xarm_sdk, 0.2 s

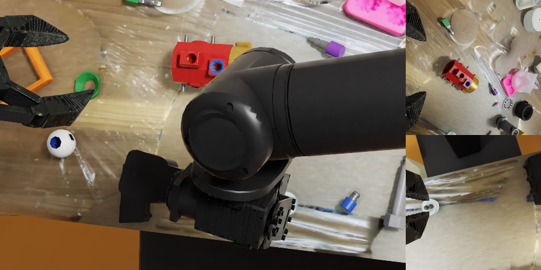R 133 -83 53, 0 -2 -100, 96 -27 0, 18. L 291 131 157, 20 -53 -83, -85 -52 12, 77. Camera 146 -210 901, 8 25 -96, 2 -97 -25
right.set_servo_cartesian([133.0, -82.8, 52.9, 179.9, 1.0, 74.6])
right.set_gripper_position(165)
left.set_servo_cartesian([291.3, 130.6, 157.2, 171.4, -33.3, -53.7])
left.set_gripper_position(688)

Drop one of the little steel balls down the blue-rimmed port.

right.set_servo_cartesian([133.1, -82.8, 52.9, 180.0, 1.0, 74.6])
right.set_gripper_position(160)
left.set_servo_cartesian([284.7, 138.5, 156.7, 174.9, -33.8, -60.8])
left.set_gripper_position(695)
